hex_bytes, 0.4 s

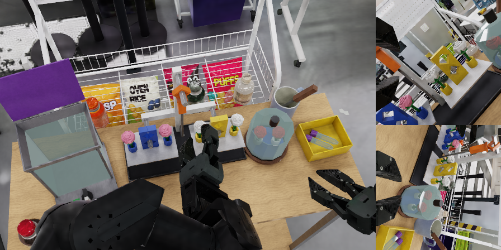R 301 830 314, -51 49 71, 82 1 58, 26. L 21 798 414, -6 38 92, -68 66 -32, 45. Camera 1088, 0 88 48, 100 0 0

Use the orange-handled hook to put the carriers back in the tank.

80C7FF802803806804B9E7507CF7E685C6F9B2985C
